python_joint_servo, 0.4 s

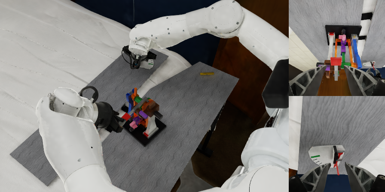R joints 12 -76 -48 -54 13 18 59, 622 -262 244, 32 -41 -85, 91 38 16, 34. L joints -17 -38 20 -83 126 -11 75, 431 120 368, -12 -65 -75, 99 -16 -2, 34. Camera 108 450 1038, 36 -52 -78, -82 -57 0
right.servo_j([0.208, -1.324, -0.833, -0.934, 0.233, 0.311, 1.025])
right.gripper.move(0.034)
left.servo_j([-0.298, -0.666, 0.348, -1.441, 2.195, -0.198, 1.316])
left.gripper.move(0.034)

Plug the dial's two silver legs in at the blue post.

right.servo_j([0.082, -1.350, -0.836, -0.777, 0.228, 0.252, 0.966])
right.gripper.move(0.020)
